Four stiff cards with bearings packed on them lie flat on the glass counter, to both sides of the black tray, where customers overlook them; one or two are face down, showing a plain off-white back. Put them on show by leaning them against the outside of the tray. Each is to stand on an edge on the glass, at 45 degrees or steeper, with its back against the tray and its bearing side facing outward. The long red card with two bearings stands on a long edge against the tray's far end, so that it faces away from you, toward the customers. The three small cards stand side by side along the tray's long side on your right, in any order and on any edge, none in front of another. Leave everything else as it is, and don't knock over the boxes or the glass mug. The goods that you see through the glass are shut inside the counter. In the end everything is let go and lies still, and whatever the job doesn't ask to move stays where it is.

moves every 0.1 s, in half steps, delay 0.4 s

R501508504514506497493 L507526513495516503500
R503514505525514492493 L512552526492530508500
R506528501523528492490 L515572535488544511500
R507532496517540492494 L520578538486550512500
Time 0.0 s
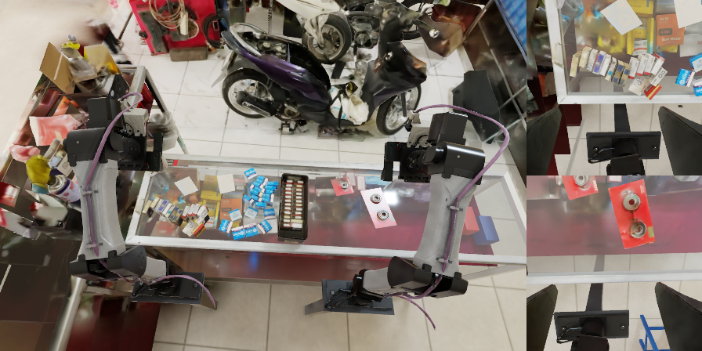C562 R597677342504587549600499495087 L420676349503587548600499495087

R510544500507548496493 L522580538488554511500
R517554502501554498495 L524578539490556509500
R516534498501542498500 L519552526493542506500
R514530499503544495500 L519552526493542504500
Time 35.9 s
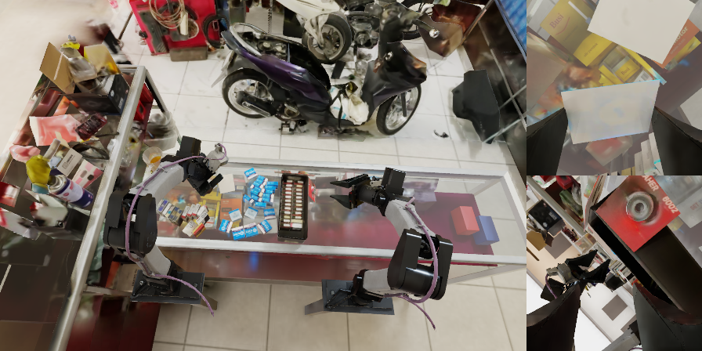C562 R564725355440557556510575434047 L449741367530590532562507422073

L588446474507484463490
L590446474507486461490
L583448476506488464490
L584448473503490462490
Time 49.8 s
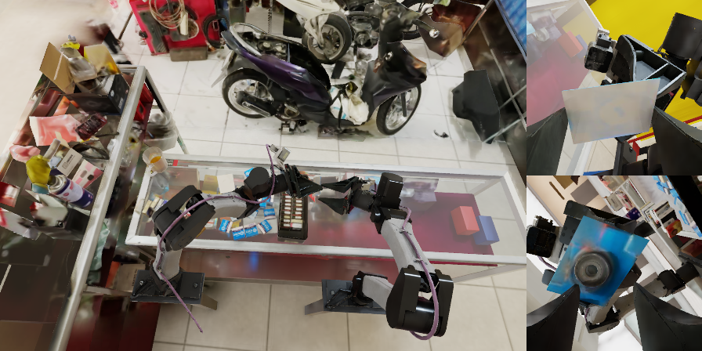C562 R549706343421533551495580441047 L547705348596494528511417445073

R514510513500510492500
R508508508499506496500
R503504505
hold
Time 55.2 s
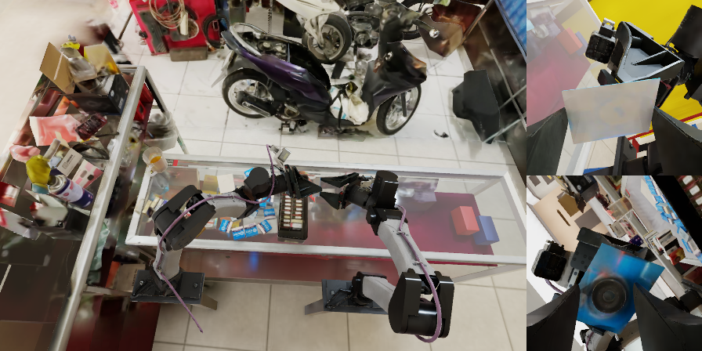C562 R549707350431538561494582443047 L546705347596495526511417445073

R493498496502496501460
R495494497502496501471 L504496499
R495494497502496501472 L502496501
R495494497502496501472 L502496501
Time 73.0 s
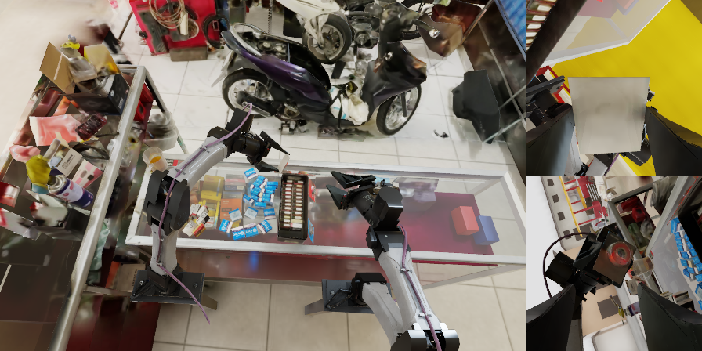C562 R556696350463528589494594468055 L520706370580559505544435562062

R487524514493504504500 L531438474487514481490
R488520511495502503500 L527440477491514482490
R490520509495502503500 L523446478494512485490
R493518506495502503500 L520454479499512486490
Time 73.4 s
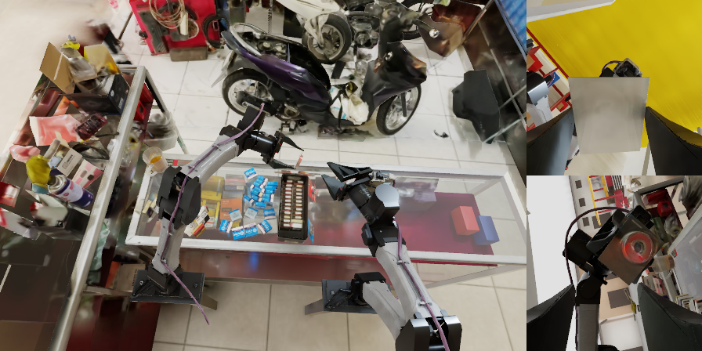C562 R551688355459513590490598481055 L532699369589544490538440571062

R494516501495502503500 L516456482502510489490
R494518501495502503500 L514458482503510489490
R494516499495500503500 L514460482503508489490
R494518499492500502500 L512462481502508491490
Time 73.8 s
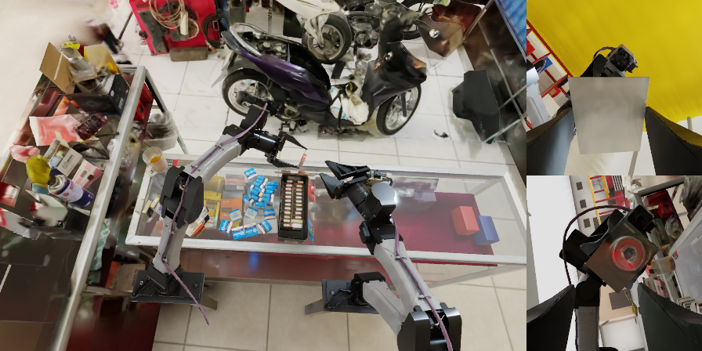C562 R550689356460513591489598481055 L534696368591539485537444574062

R496520499492500502500 L510466483502508491490
R496518499 L505472488502506493490
R498516499 L501486496
R500514498 L498494499
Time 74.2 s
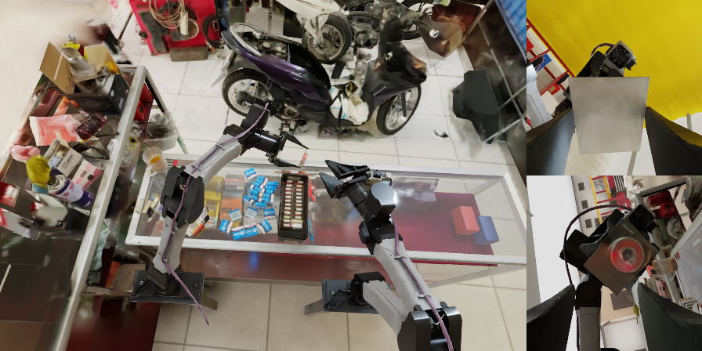C562 R550689357460513591488598481055 L535695367591538484536443574062

R501512498
R500510498
R500504500
hold
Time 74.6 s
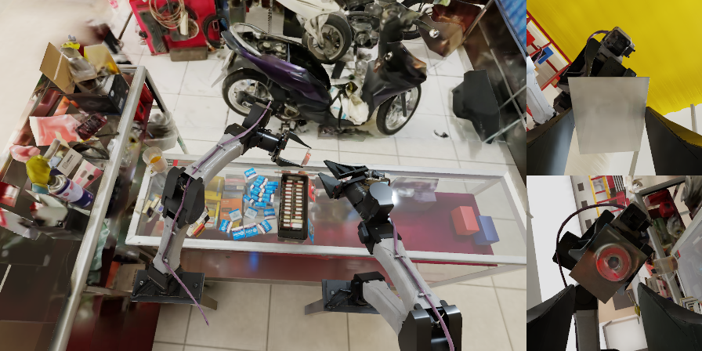C562 R550690357460514591487597480055 L537691366592535481537441572062

hold
hold
hold
R488502517
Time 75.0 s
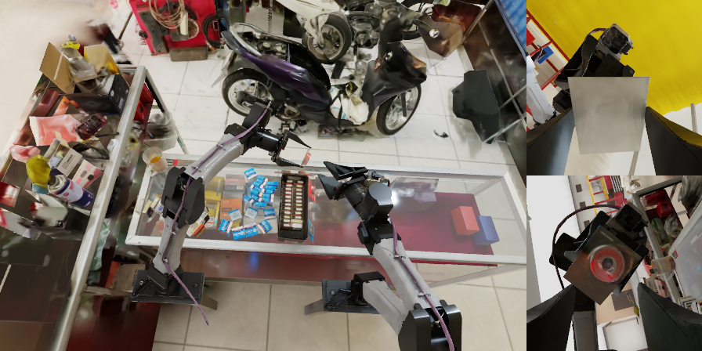C562 R550691356460515590488597478055 L537691366592534481537441572062

R477504532502500500500
R476498537
R479484534508502500500
R481468531510504500500
R480462528513504501500
R484462527513504501500
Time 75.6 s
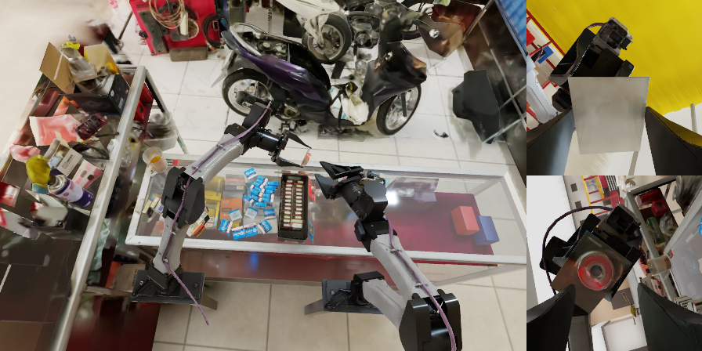C562 R548694358459518590488596476055 L537691366592535481537441572062

R491464521511504502500
R492462518509502502500
R488460517511502502500
R489460515511502503500
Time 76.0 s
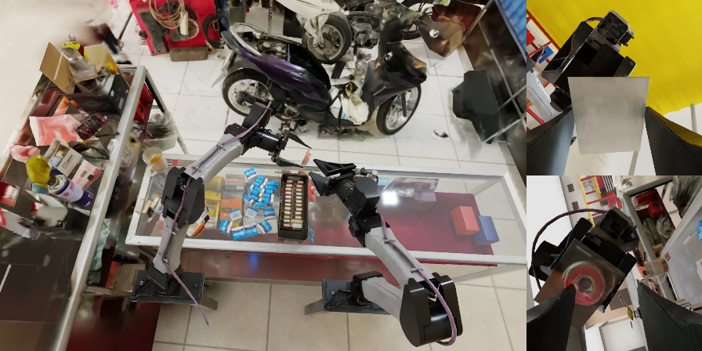C562 R543697362459519589490596475055 L537691366592535481537441572062

R489464515509502502500
R491462514509502504500
R491462514509502504500
R491464513509500504500
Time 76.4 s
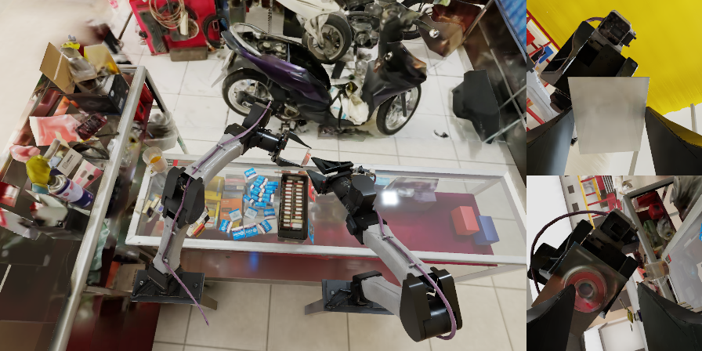C562 R542697364460519590490596475055 L537691366592535481537441572062

R493464512511500502500
R492462510511500502500
R492462508511498502500
R492462508511498502500 L501498498
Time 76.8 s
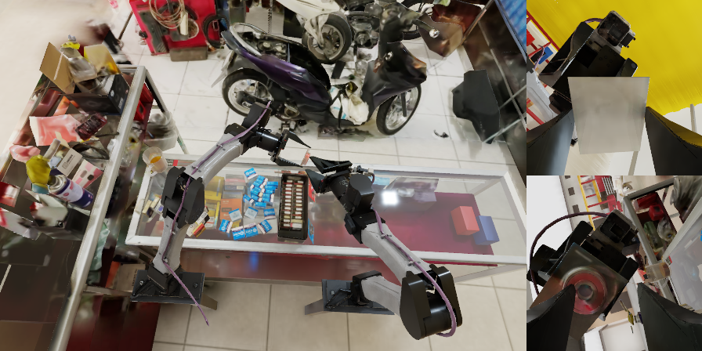C562 R541697365461519590490596475055 L536691366592535481537441572062

R492462508511498502500 L501498498
R491466506509498502500 L503498495
R492474502507498502500 L503498495
R494486499 L503498495
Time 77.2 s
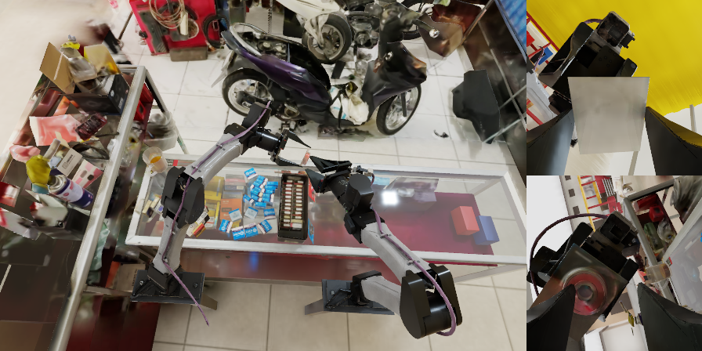C562 R541697365462519590490596475055 L536691366592535482537441572062

hold
R502506500
R504506499
R504506499
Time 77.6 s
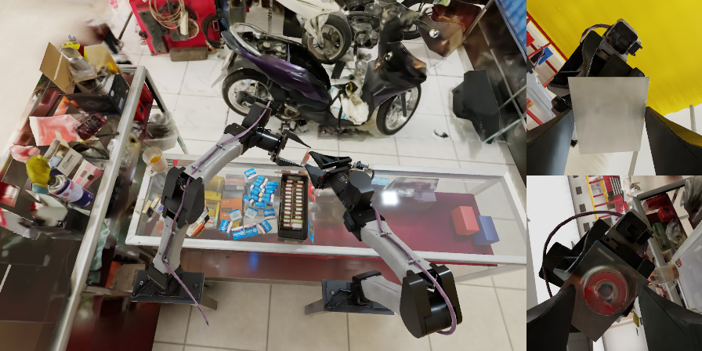C562 R540692366461514591489597480055 L536691366592535482537441572062

R502506500
R502506500
R502506500
R502506500
R501506498
R500506498
R500506500
R502504500
R502504500500500500460
R500504500500500500460
R502502501500500500461
R502502501500500500461
R502502501500500500461
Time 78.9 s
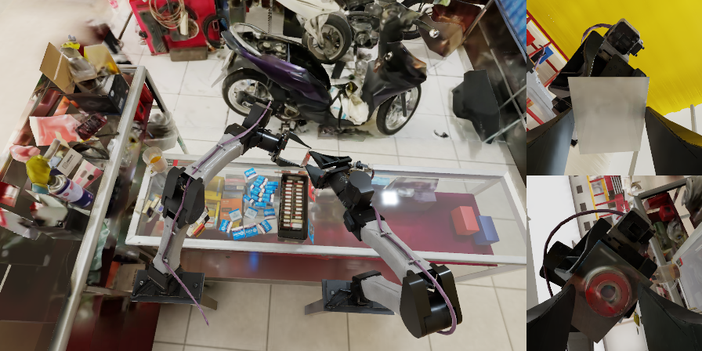C562 R540692366461514591489597480048 L537691366592535481537442572062

L500500500500500500521
L500500500500500500521
L500500500500500500518
R504500501
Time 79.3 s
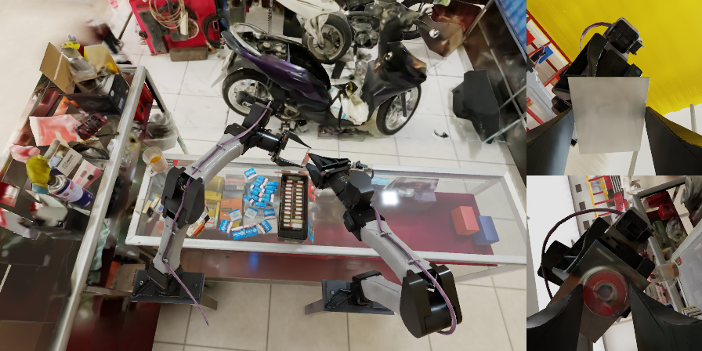C562 R540692366460514591489597479040 L537691366592535481537442572062

R504500501
hold
hold
L494502508
